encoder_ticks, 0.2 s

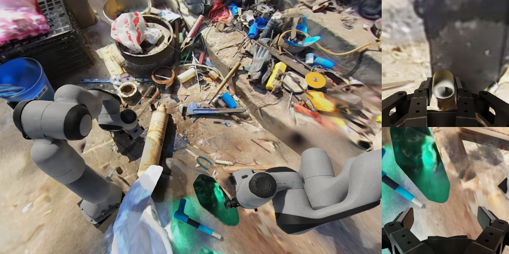R joints 25 -43 15 -154 9 111 36, -83 -162 307, 2 -1 -100, 27 -96 1, 85. L joints 12 5 22 -158 79 163 6, 375 408 51, 28 27 -92, -68 73 1, 28. Camera -229 26 1253, 45 1 -89, 0 -100 -1
2337,1558,2216,298,2156,3308,2455,85,2186,2100,2295,247,2945,3903,2114,28

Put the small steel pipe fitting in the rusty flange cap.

2337,1558,2216,298,2156,3308,2455,85,2169,2044,2269,270,2740,3843,2298,0
